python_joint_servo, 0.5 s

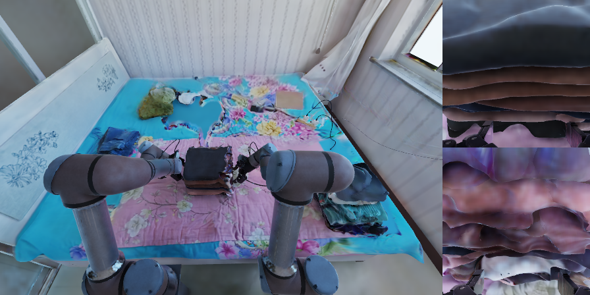R joints 86 -64 116 -141 -52 89, 539 -44 44, 2 61 -79, 100 -5 0, 88. L joints 87 -63 111 -139 -128 -90, 554 244 54, -3 -62 -79, -100 4 0, 88. Camera -113 25 985, 69 0 -72, -2 -100 -2
right.servo_j([1.506, -1.125, 2.029, -2.455, -0.901, 1.555])
right.gripper.move(0.088)
left.servo_j([1.517, -1.093, 1.940, -2.423, -2.240, -1.575])
left.gripper.move(0.088)

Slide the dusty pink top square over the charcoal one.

right.servo_j([1.504, -1.113, 2.020, -2.447, -0.894, 1.539])
left.servo_j([1.525, -1.093, 1.949, -2.435, -2.240, -1.580])
